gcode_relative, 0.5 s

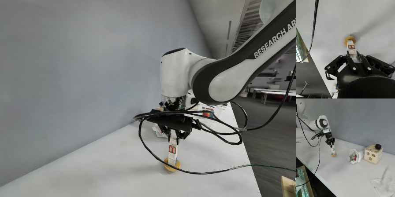R 450 170 136, 9 -24 -97, 94 33 1, 30. Camera 222 522 391, 73 -65 -19, -66 -75 2

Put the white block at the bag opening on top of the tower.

G91 G1 X-0.1 Y-0.4 Z0.4 A-0.1 B-0.2 C0.0 S56.5
